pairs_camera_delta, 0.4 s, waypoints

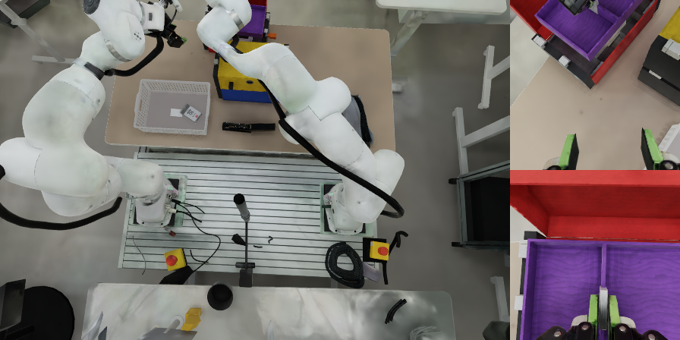R -102 -609 1146, 6 -25 97, 99 12 -3, 8. L -271 -482 1046, 40 -17 90, 59 80 -11, 58. Camera 1164, 0 -22 -98

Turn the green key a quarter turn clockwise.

R: position x=-7 y=-4 z=+38 rotation rx=+0.3 ry=-0.3 rz=-0.2 grip=-7 | L: position x=-7 y=+34 z=-16 rotation rx=+2.0 ry=+4.1 rz=-6.2 grip=-1
